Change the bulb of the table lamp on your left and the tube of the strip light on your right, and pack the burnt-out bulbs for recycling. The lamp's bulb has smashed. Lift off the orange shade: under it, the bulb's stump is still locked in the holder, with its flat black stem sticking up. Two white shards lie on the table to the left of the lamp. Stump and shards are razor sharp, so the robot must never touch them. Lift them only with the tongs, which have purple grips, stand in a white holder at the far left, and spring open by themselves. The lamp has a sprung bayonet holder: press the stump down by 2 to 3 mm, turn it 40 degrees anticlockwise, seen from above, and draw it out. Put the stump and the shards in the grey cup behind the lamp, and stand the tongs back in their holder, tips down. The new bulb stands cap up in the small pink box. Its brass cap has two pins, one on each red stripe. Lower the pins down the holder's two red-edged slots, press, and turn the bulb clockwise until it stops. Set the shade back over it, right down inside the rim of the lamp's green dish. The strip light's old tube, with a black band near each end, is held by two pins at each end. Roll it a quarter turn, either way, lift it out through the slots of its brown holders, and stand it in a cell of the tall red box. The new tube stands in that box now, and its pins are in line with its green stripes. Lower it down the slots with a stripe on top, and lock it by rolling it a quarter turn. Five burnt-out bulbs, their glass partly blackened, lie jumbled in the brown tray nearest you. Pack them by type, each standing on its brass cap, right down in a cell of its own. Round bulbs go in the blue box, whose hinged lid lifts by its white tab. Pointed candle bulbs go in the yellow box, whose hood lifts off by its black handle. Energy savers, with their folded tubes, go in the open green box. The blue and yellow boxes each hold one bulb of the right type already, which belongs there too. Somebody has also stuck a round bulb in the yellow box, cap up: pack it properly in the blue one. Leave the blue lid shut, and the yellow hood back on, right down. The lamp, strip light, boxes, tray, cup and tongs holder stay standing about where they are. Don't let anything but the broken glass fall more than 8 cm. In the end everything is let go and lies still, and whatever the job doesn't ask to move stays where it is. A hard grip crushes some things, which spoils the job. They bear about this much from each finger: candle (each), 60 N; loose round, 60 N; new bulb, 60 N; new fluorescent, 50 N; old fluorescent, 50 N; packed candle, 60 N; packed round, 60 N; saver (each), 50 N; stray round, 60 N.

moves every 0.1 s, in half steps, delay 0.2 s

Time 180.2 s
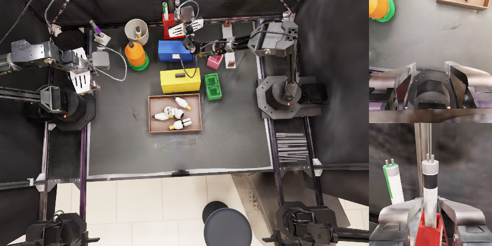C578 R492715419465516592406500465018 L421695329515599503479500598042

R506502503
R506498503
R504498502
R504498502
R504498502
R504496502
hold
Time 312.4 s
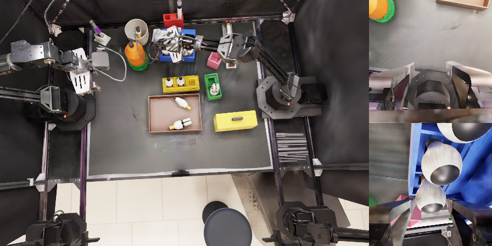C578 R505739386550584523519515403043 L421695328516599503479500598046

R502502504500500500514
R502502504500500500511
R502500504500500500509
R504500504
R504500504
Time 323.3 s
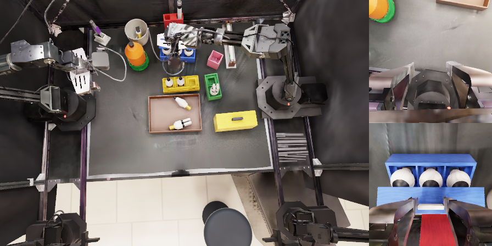C578 R492729384502595532600499497035 L421695328516599503479500598046

R496532478514498499500
R497524486510498499500
R499526488506496497500
R499530490506498497500
R499534490506498495500
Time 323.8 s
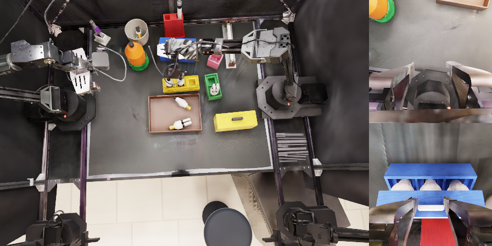C578 R491733380501592539600500497035 L421695328516599503479500598046

R501532492505498494500
R501532494504498496500
R501532494506498497500
R501534494506498497500
R499526494508498499500
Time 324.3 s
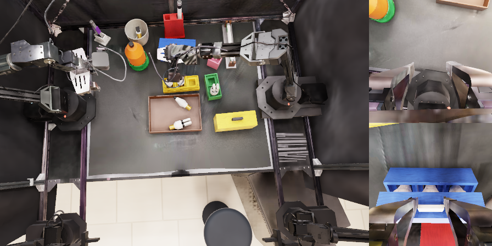C578 R491736378501590543600500497035 L421695328516599503479500598046

R499520494510500501500
R498518496508498499500
R500516496
R498516496
R500516496
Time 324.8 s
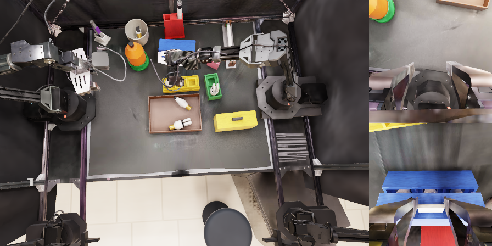C578 R491737377501588547600501497035 L421695328516599503479500598046

R498514496
R498514496
R498514496
R500508498
R500504502
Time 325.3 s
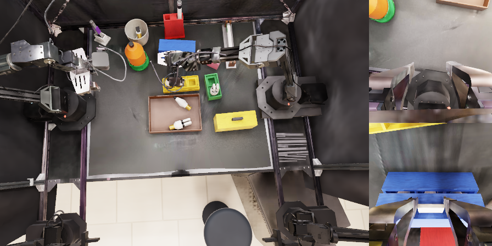C578 R491738377501588547600500498035 L421695328516599503479500598046

hold
hold
hold
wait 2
R500500500500502500515
R500500500500502500515
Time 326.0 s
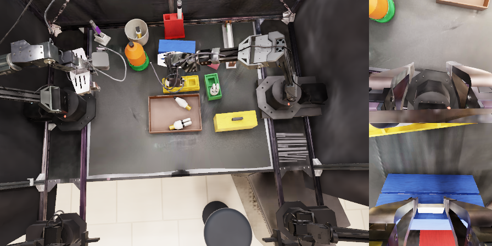C578 R491739376501588547600499498035 L421695328516599503479500598046

R500498500500500500509
hold
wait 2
R495464492497502506500
R489430483497502510500
R488414477497510512500
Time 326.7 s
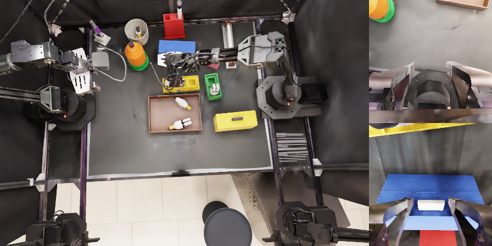C578 R491739376502588547600499498049 L421695328516599503479500598046

R489416469499516512500
R495444461501526510500
R497464460501534508500
R497468460501538510500
R497472460501540510500
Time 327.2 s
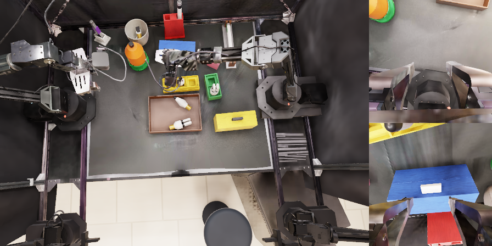C578 R491727371505588547598505481049 L421695328516599503479500598046

R498474458501540510500
R498472458501540510500
R498476456501540510500
R500478456501542510500
R498482454501542510500
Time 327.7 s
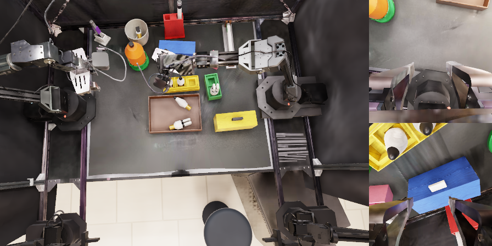C578 R491722364513589545586512450049 L421695328516599503479500598046

R500482454501540510500
R498486452499540510500
R498488452501540512500
R498490450501540512500
R498492448501540510500
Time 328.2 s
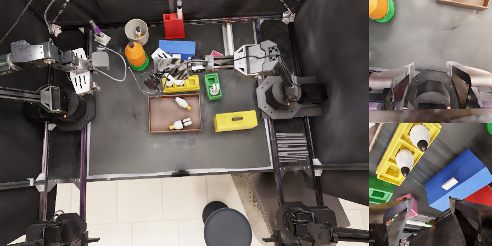C578 R492719356520589540566518427049 L421695328516599503479500598046

R498494448499540510495
R498496450501540510495
R498500450501540512495
R500502450501540512500
R498506452501540512500
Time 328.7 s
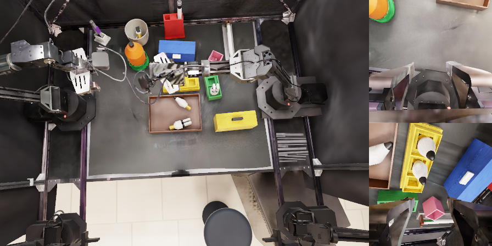C578 R493718346526591533533524409044 L421695328516599503479500598046

R498508452501540510500
R502514454501540510500
R506520456499540508500
R504524456499540508500
R506528458501540508500
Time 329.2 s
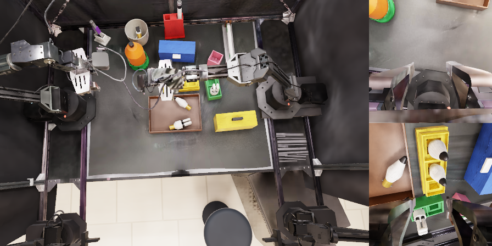C578 R493721337529593525499526403043 L421695328516599503479500598046

R506530458501540508500
R506528458501540508500
R503524460501540510500
R503520460501540512500
R503516462501538512500
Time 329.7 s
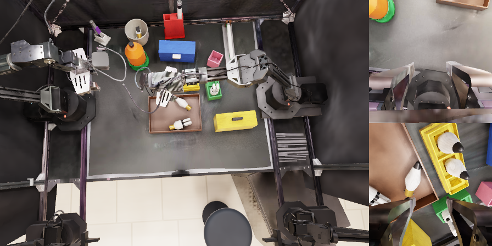C578 R494727329529594516465526410043 L421695328516599503479500598046

R503512464501534512500
R503508470499528512500
R504508476499522510500
R503506486499512508500
R503504494502504504500
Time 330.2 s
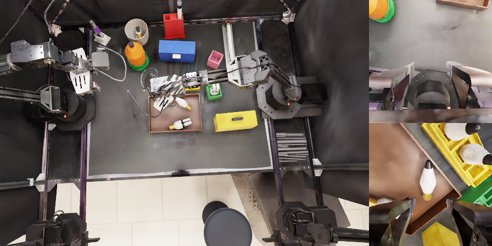C578 R494734323527596509441524423043 L421695328516599503479500598046

R502502498
R504504498
R504504500
R504506500502500502500
R504504500
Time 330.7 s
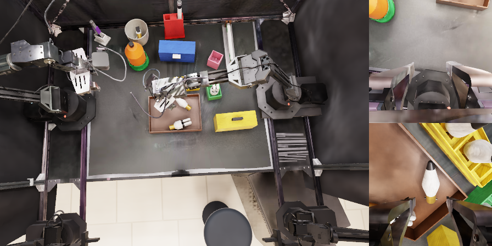C578 R494737323527596509440524424043 L421695328516599503479500598046

hold
R502496498
R502494498
R502492498
R500492496
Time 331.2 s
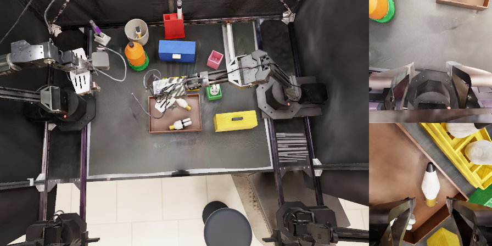C578 R495739323527596510440525424043 L421695328516599503479500598046

R500492498
R500492498
R500494498
R498496498
hold
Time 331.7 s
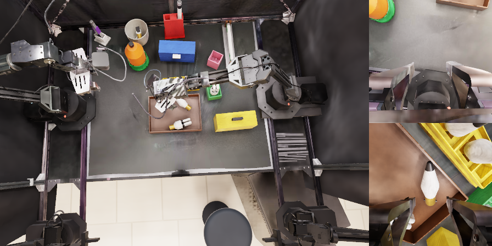C578 R495738323526596510439525424043 L421695328516599503479500598046

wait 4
R504520502502500498500
R508540505502500496500
R511552509
R515560509501500494500
R513550507501500494500
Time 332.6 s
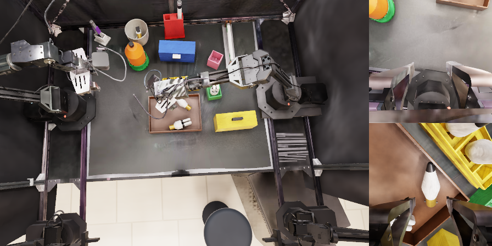C578 R495740323525596511439524424043 L421695328516599503479500598046

R513548509501500494500
R513548511501502494500
R513544511501502494500
R513540511501502494500
R513540513501502492500
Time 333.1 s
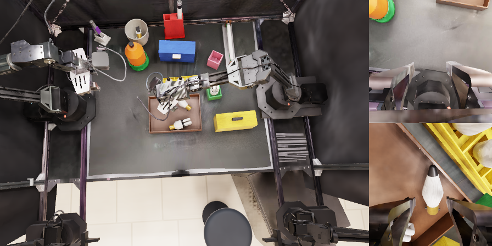C578 R496746324525596511440524424043 L421695328516599503479500598046

R513540513501502492500
R515542515503502492500
R513534515503502494500
R511528513501502494500
R509526511501502494500
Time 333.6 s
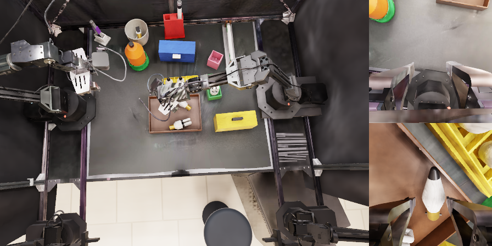C578 R497749324525596511440525424043 L421695328516599503479500598046

R509524511501502494500
R511524511501502494500
R509516511
R503502506498502498500
R500498504498502500460
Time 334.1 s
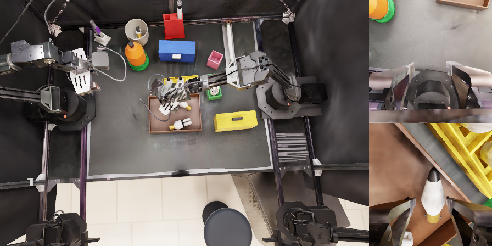C578 R497751324526596511440526424043 L421695328516599503479500598046

R500498502498500500460
R500498502500500500467
R500498502500500502467
R500498502500500500467
hold
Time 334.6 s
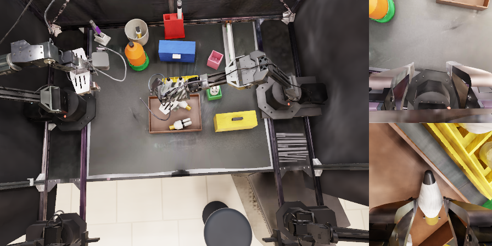C578 R498751325527596511439525425034 L421695328516599503479500598046

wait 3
R492466501500500504490
R486434499499500508490
R484410499499500510490
R486398501501502510490
R497422510513506515490
R507446517522510520490
R510466519530514525490
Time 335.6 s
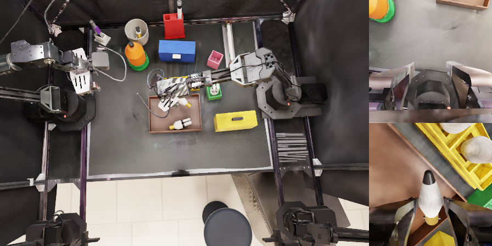C578 R498738326524596513437526427034 L421695328516599503479500598046

R511476517532512525490
R511478515534512527490
R511480517536512527490
R510480519536512527490
R510480519536512527490
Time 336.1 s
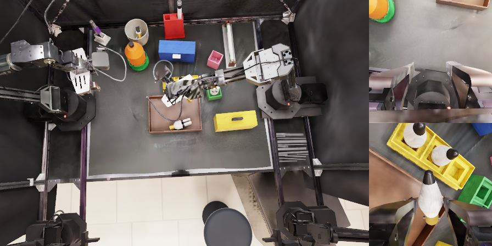C578 R500733332511594534423529444034 L421695328516599503479500598046

R508480519536512527490
R510480521536512525490
R510480521536510525490
R510480521536510525490
R510484521536512525490
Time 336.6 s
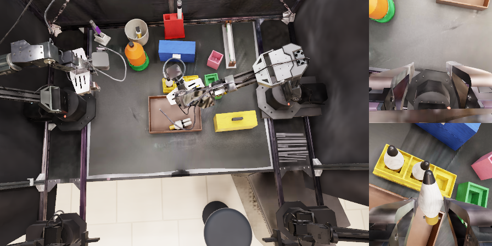C578 R503730338501582557411526463034 L421695328516599503479500598046

R512488521538512523490
R514490521538512521490
R514490521538512521490
R512492521538512519490
R514494521541512518490
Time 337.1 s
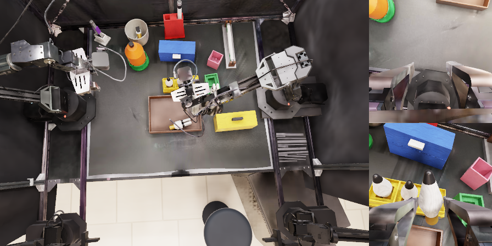C578 R506727344496566575404517479034 L421695328516599503479500598046

R514494519539510517490
R513494517537510517490
R509500509525506510490
R507504507522504506490
R507508507521504508490
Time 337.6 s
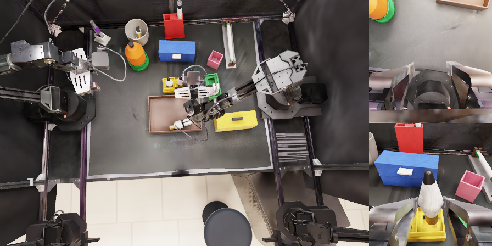C578 R509725350497544590400503495034 L421695328516599503479500598046

R506516503516502505490
R502520496510498501490
R501522494506498497490
R501524494506498497490
R501522494506498497490
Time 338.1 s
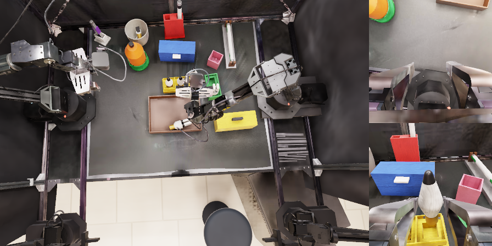C578 R510726351498537593400498499034 L421695328516599503479500598046

R501514494504496498490
R499508494
R499508494
R501506494
R501506494
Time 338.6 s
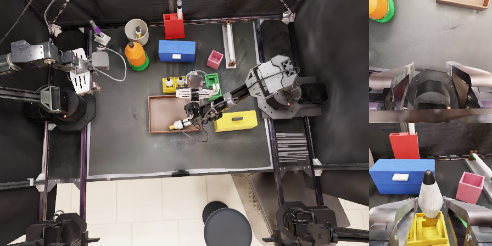C578 R509728351498536593400498499034 L421695328516599503479500598046

R501506494
R502504496
hold
hold
hold
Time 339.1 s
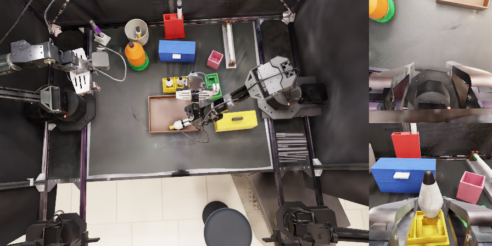C578 R509729351497535594400499497034 L421695328516599503479500598046

hold
R500504502506500505490
R500506502511502509490
R498518500509500507490
R500526500
R500522500
R498522500
